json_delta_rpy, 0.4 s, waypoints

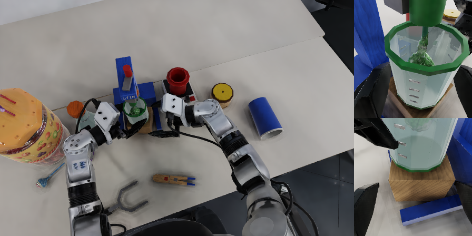R 367 -49 45, 35 85 -38, 92 -39 -2, 81. L 382 -7 91, 36 -90 -24, -93 -37 1, 60. Camera 90 -20 680, 37 -14 -92, -35 -94 0

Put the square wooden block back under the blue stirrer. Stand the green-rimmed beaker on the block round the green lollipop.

{"right": {"position": {"x": -3.8, "y": -12.7, "z": 7.0}, "rotation": {"roll": 0.4, "pitch": 0.0, "yaw": -0.3}}, "left": {"position": {"x": 0.1, "y": 0.0, "z": 0.1}, "grip": 0.57}}
